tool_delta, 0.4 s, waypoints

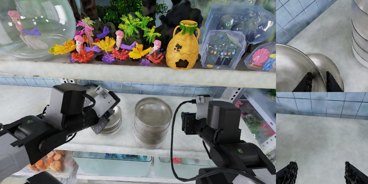R 210 425 330, -3 51 86, 100 0 4, 58. L -92 392 321, 45 54 71, 69 29 -66, 20. Camera 555, 1 68 73, 100 -2 0

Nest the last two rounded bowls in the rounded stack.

R502500499500500500501 L524496511509505478480
